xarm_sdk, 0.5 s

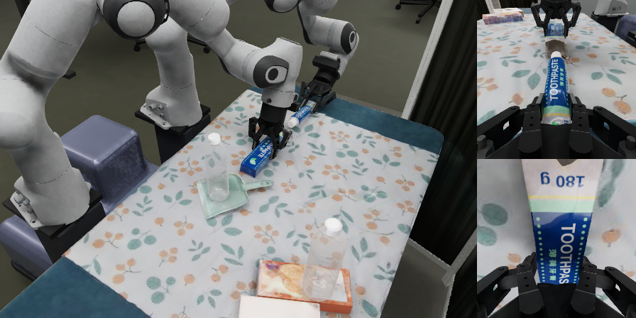R 348 224 28, 0 -34 -94, 100 -1 0, 51. L 354 516 25, -3 -89 -45, -100 3 0, 32. Camera 783 -574 806, -41 62 -67, 83 55 0
right.set_servo_cartesian([348.1, 223.6, 28.0, 179.8, 19.6, 89.3])
right.set_gripper_position(509)
left.set_servo_cartesian([354.2, 516.4, 24.9, -179.7, -63.2, -92.1])
left.set_gripper_position(316)

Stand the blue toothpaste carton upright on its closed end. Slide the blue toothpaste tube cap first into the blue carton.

right.set_gripper_position(507)
left.set_servo_cartesian([351.6, 479.6, 23.0, -180.3, -63.1, -90.6])
left.set_gripper_position(151)
